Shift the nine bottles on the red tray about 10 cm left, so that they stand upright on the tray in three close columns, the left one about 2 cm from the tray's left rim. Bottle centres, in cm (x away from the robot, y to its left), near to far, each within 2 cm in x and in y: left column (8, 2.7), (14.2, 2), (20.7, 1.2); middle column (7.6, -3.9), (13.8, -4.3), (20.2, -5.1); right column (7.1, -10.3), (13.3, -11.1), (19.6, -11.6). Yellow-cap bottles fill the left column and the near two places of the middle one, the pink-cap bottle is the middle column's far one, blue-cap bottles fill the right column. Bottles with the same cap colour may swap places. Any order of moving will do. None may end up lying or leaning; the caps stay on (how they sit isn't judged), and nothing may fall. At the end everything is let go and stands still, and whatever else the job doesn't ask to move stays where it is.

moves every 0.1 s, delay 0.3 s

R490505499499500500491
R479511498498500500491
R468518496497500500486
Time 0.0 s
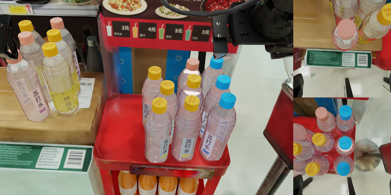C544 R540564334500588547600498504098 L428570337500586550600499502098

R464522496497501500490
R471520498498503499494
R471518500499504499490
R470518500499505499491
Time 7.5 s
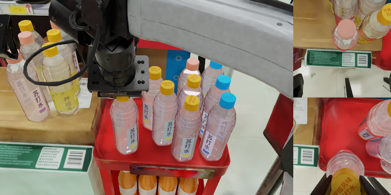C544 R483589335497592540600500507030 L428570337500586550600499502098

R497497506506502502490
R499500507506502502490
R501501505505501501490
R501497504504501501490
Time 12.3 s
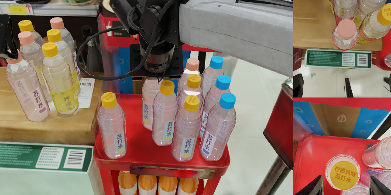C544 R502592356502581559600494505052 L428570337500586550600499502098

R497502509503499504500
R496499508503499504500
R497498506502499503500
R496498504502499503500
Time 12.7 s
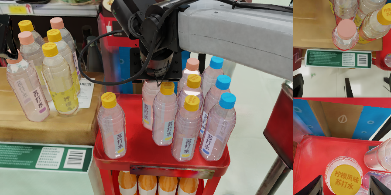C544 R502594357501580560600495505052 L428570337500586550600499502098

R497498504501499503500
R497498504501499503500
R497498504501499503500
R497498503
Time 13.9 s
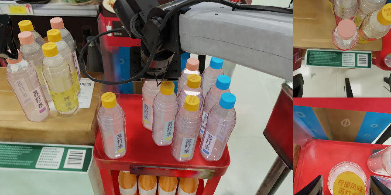C544 R501594358498579561600497506052 L428570337500586550600499502098

R500499500500500500481
R500499500500500500489
R500499500500500500489
R500499500500500500489
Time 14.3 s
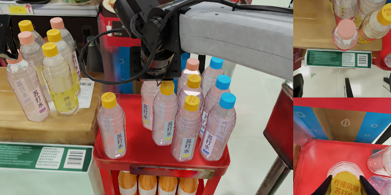C544 R501594358498579561600497506030 L428570337500586550600499502098

R499484505505501502490
R498469510509502504490
R492463513510502504490
R486457516511502504490
R474460522511502505490
R465471527509503504490
R457484527507503502490
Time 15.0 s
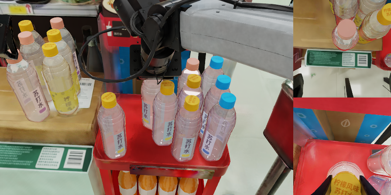C544 R501590359498578562600498506030 L428570337500586550600499502098

R455490526505503501490
R466488521506504502490
R473485520507504502490
R477484519508505502490
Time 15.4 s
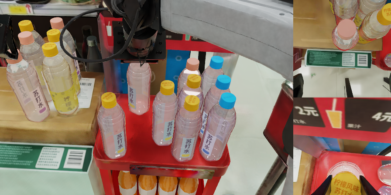C544 R489587365496577563600500508030 L428570337500586550600499502098

R483491517508505502490
R487501514508504502490
R494501509507504502490
R497503508505504501490
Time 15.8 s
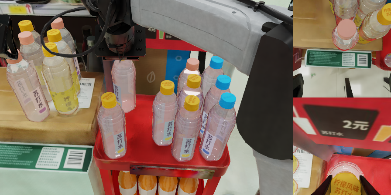C544 R482587369496577564600500507030 L428570337500586550600499502098

R497501506504503501490
R497500506504503501490
R497503505503502500490
R498504504502502500490
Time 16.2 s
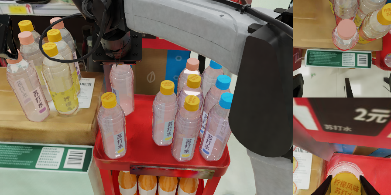C544 R482591368497578562600499507030 L428570337500586550600499502098

R497505503502502499490
R498506503501502499490
R498508502500501499490
R497506503
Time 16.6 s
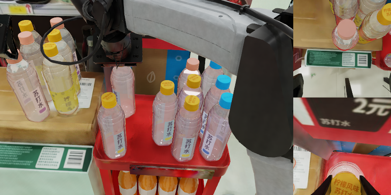C544 R482592368498579561600498507030 L428570337500586550600499502098

R497504503
R496502505503502500490
R496501505503502501490
R496500506503502501490
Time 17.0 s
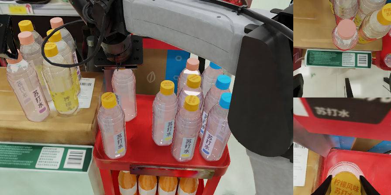C544 R482594367499581559600497507030 L428570337500586550600499502098

R496500506503502501490
R496500506503502501490
R496500505503502501490
R496500505503501500490
R497500504
R498500502
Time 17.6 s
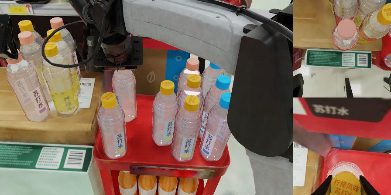C544 R482594367499580560600497506030 L428570337500586550600499502098

hold
hold
hold
hold
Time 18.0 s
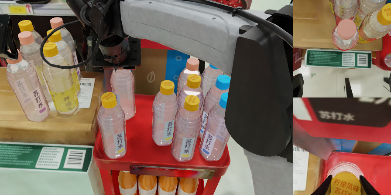C544 R481594368499579562600497505030 L428570337500586550600499502098

R501500500500500500524
R500500500500500500524
R501501499499500500517
R502503495497499499500
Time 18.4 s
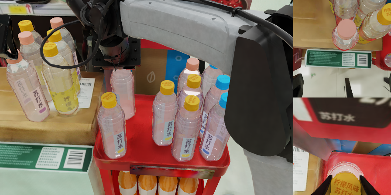C544 R481594369499578562600497505035 L428570337500586550600499502098

R503504495497499499500
R503504495497499499500
R503489494494499499500
R502474493492499499500
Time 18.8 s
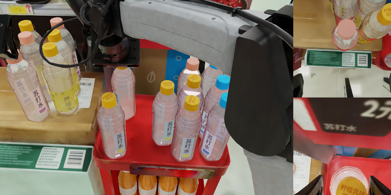C544 R481593370499577564600498505052 L428570337500586550600499502098

R504460491491499500500
R509461486489500499500
R524483473486500496500
R534501464484500494500
R540514462484500494500
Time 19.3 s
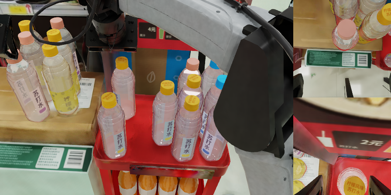C544 R479578369495578563600502506052 L428570337500586550600499502098

R541509463488500497500
R540501466493501501500
R539500467495500502500
R525498479497500504500
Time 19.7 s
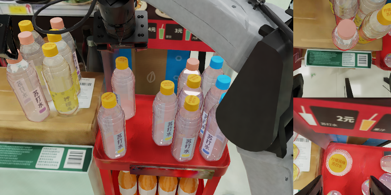C544 R487580361500585552600496506052 L428570337500586550600499502098

R523502481497499504500
R524506480496499503500
R524509478495499502500
R522503480495499502500
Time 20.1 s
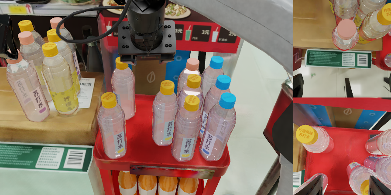C544 R499580352501588547600497505052 L428570337500586550600499502098

R519501483494498503500
R514511489495498502500
R510519493496498501500
R504522496497498500500
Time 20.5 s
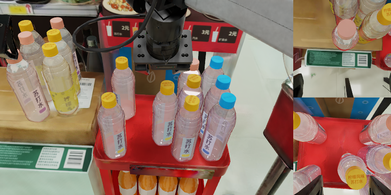C544 R505582346500590543600498505052 L428570337500586550600499502098

R500517500
R500511502
R500507502
R501506501
